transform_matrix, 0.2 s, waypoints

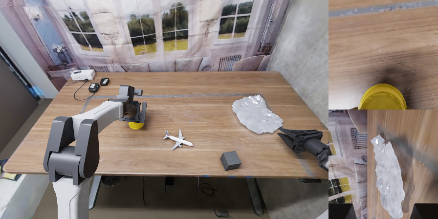R 422 -479 76, 94 17 -31, -30 -8 -95, 22. L 533 177 24, 61 -8 -79, -14 -99 0, 74. Camera 23 15 645, 69 2 -73, 1 -100 -2
right matrix: 0.183 -0.304 0.935 0.422 -0.983 -0.079 0.167 -0.479 0.023 -0.950 -0.313 0.076; gripper: 0.022
left matrix: 0.784 -0.138 0.606 0.533 -0.112 -0.990 -0.081 0.177 0.611 -0.004 -0.792 0.024; gripper: 0.074

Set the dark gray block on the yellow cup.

right matrix: 0.182 -0.305 0.935 0.422 -0.983 -0.078 0.166 -0.479 0.022 -0.949 -0.314 0.076; gripper: 0.023
left matrix: 0.758 -0.162 0.632 0.526 -0.125 -0.987 -0.102 0.168 0.640 -0.002 -0.768 0.081
